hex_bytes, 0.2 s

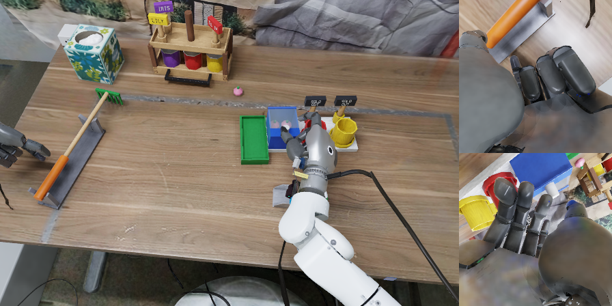R 152 662 506, -50 7 86, 86 -8 51, 39, tips -71 139 236, -72 190 235, -92 134 186, -105 129 162, -107 128 139. L -452 701 441, 67 65 -35, -63 75 19, 43, tips -74 135 220, -75 192 221, -36 153 135, -15 153 131, 1 157 123. Camera 786, 0 84 54, 100 0 0

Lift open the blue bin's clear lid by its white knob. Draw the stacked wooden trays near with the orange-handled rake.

80080080080080080098F8008008008008008008008008008008008008008008007FE7F38008098008068E0800800800800800800800800800800800800800800800
